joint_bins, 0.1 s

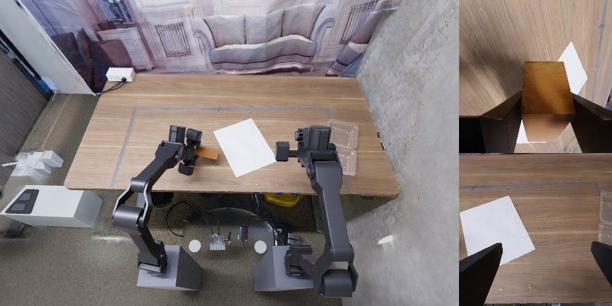R joints 0 70 73 -45 -1 1, 352 -251 279, 75 0 -66, -1 -100 -1, 86. L joints -10 101 67 -18 16 -83, 437 123 102, 53 -37 -76, 73 -24 63, 34. Camera -97 -13 977, 51 0 -86, 1 -100 0

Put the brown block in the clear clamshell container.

128 128 128 128 128 128 254 125 122 114 150 129 128 0
